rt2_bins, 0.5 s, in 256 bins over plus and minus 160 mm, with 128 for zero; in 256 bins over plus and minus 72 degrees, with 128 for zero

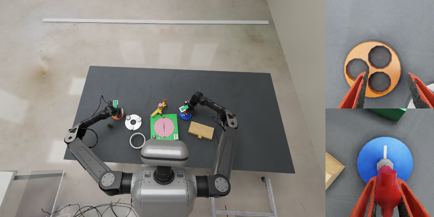R 513 -182 78, -7 17 -98, 91 41 1, 22. L 498 389 59, 35 5 -94, 11 -99 -1, 50. Camera 78 5 1225, 37 1 -93, 3 -100 0

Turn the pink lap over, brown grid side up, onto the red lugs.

0 129 125 128 128 128 128 254 128 128 128 128 128 128 124
